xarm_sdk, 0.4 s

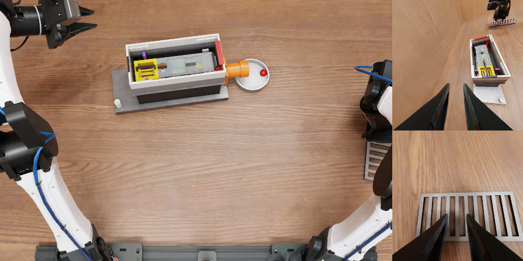R 303 -466 36, -11 -57 -82, -97 24 -3, 34. L 491 258 244, 36 -81 -46, -92 -22 -34, 25. Camera 28 35 895, 31 -1 -95, 0 -100 1
right.set_servo_cartesian([303.4, -466.3, 35.6, -177.7, -35.3, -105.0])
right.set_gripper_position(309)
left.set_servo_cartesian([490.8, 257.9, 244.0, -144.2, -55.1, -107.0])
left.set_gripper_position(229)

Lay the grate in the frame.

right.set_servo_cartesian([295.4, -463.3, 25.2, -179.9, -34.8, -102.7])
right.set_gripper_position(315)
left.set_servo_cartesian([490.8, 257.8, 244.0, -144.2, -55.1, -107.1])
